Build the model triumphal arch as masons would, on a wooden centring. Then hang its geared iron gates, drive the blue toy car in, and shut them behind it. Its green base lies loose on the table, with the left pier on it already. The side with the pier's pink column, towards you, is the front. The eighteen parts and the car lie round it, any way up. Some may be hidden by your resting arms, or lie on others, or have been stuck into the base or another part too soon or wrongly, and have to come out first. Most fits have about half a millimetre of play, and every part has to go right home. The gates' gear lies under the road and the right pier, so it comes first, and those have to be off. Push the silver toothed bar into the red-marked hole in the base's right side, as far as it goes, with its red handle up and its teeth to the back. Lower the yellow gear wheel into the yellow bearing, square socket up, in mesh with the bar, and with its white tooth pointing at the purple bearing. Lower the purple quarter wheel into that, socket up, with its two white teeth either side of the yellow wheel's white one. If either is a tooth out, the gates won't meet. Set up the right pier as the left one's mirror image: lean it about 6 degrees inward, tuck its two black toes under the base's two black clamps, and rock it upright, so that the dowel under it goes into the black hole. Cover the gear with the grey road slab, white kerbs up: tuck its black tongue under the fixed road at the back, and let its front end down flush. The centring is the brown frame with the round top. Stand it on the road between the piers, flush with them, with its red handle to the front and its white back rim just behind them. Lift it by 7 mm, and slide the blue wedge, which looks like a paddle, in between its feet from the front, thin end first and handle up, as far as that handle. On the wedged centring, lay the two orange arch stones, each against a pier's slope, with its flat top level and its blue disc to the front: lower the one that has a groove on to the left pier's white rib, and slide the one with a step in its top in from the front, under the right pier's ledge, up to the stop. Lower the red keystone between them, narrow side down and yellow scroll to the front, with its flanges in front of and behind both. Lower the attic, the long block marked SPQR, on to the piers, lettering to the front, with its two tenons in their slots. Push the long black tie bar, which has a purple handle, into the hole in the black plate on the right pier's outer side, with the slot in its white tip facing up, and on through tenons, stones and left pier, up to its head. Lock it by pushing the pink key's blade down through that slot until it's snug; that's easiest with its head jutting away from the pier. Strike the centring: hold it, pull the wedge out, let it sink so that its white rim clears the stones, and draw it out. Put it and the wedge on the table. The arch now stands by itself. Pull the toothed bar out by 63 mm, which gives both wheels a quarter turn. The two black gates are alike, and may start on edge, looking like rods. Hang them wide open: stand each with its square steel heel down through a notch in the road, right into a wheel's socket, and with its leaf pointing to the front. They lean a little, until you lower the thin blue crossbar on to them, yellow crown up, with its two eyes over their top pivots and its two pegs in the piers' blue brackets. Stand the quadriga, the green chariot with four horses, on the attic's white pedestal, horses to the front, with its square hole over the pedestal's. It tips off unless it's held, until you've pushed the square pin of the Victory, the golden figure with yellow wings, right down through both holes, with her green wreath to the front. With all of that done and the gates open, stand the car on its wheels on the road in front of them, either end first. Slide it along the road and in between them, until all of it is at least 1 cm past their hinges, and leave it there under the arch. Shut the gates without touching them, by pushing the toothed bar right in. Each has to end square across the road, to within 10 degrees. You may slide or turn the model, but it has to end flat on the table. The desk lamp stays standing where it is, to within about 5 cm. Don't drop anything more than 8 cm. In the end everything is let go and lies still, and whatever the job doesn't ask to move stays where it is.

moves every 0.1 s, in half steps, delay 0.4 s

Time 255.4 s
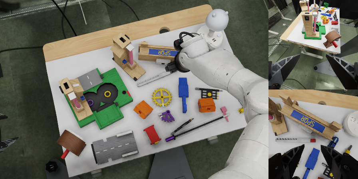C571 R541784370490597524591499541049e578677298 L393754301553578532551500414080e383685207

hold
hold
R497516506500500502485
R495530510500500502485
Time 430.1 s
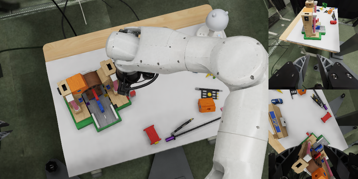C571 R492747338501600497471497404067e554643310 L391754301555578531549500413021e378676210

R560516500498526500500e519474488
R560510508502524498500
R560514506502528498500
R560520500500526498500
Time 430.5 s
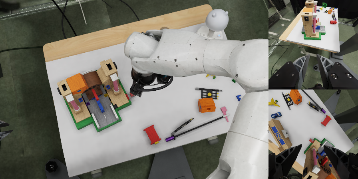C571 R505750338500600496453497412067e563642308 L391754301555578531549500413021e378676210

R558522499498526500500e517488490
R564526500498528500500e515486491
R560520506500524498500
R556522505502524500500
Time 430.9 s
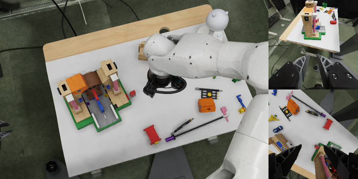C571 R518754338501600496438498422067e569640306 L391754301555578531549500413021e378676210

R562530502500528500500
R564532500498528498500e519508492
R564532500500526498500e515508493
R562532502500526498500
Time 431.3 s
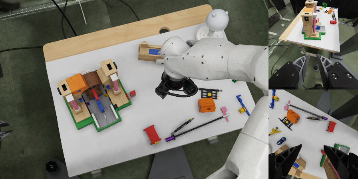C571 R531759338501600495423497436067e573639303 L391754301555578531549500413021e378676210

R562532502500526498500
R562538500500526498500
R564540498500528498500
R566540498498528498500
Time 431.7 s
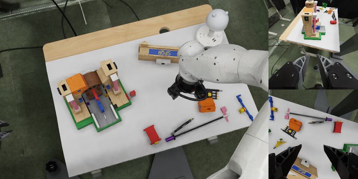C571 R542765337501600494413498450067e577642302 L391754301555578531549500413021e378676210

R564540498498526498500
R558540498500524498500
R551536497498522498500
R541528496498518498500
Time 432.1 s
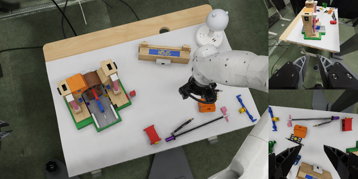C571 R554772338501600494406499467067e581646300 L391754301555578531549500413021e378676210

R522516498500508500500
R512516499500504500500
R510520501
R508522501500504500500
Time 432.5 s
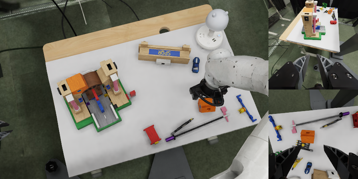C571 R566780337502600493401500484067e583651299 L391754301555578531549500413021e378676210

R504520500
R502516500
R502514500500502500500
R502512502
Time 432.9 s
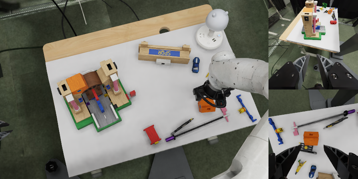C571 R569783337502600493401501487067e583653299 L391754301555578531549500413021e378676210

R502510502
R500510502502502500500e504512496
R500508504e504510496
R504506500
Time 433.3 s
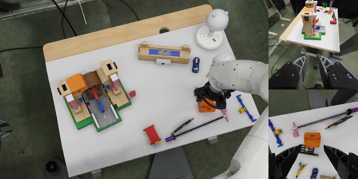C571 R570786337502600492401501489067e582655300 L391754301555578531549500413021e378676210

hold
hold
hold
hold
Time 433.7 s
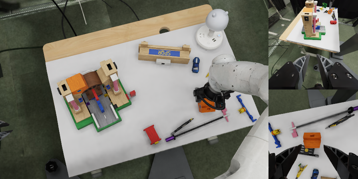C571 R570787337502600493401501490067e582657300 L391754301555578531549500413021e378676210

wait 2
R498516500
R498530498
R499526494
R499524494
R496524498
R496522496
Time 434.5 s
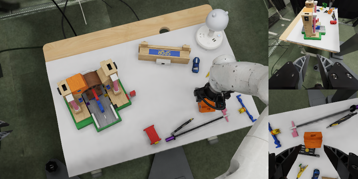C571 R570789337501600494400501490067e582658300 L391754301555578531549500413021e378676210

R496518496
R496514498
R496514498
R496512500
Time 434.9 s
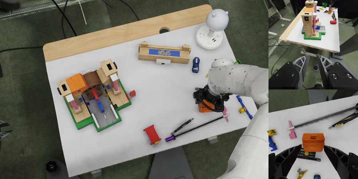C571 R571795337502600493400501490067e580662301 L391754301555578531549500413021e378676210

R498512500
R496512500
R496510498
R496504498498498500460
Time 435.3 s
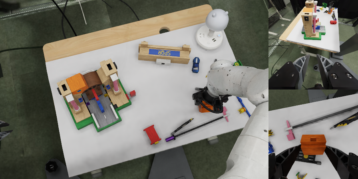C571 R571797336502600493401501490067e578664301 L391754301555578531549500413021e378676210

R496500500500498500460
R498500500500500500460
R498500500500500500460
R498500500500500500460
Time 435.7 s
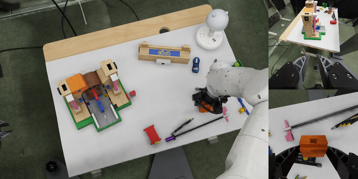C571 R571799336502600493401501490061e577665302 L391754301555578531549500413021e378676210

hold
hold
hold
hold
